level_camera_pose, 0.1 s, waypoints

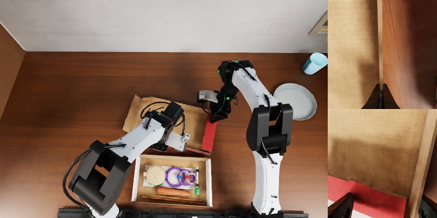R 192 816 350, -30 91 -30, 13 35 93, 65. L -23 825 241, -3 100 8, -25 7 -96, 3. Camera 868, -1 91 42, 100 1 0
R548704337470591470513535593065 L494706310497600508475507404003

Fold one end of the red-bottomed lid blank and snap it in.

R549704337472591468512536593064 L494707310497600509477508403000
